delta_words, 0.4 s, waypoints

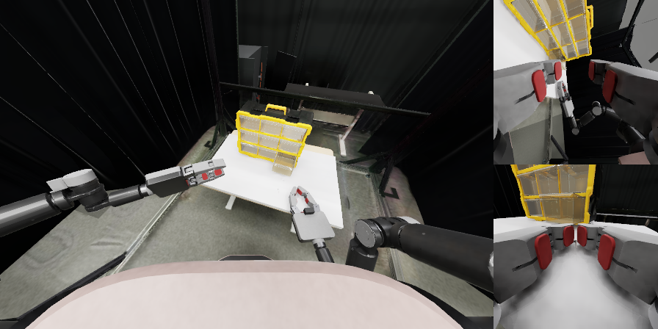R 273 653 402, -8 8 99, 100 0 8, 12. L -102 453 380, 89 9 44, 21 -95 -24, 61. Base. Camera 681, 0 75 66, 100 0 0

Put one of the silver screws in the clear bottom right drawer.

R right 17 up 4 away 47 tipnear 21 cw 3 tipright 2 close 1 L right 0 close 1 B500500500
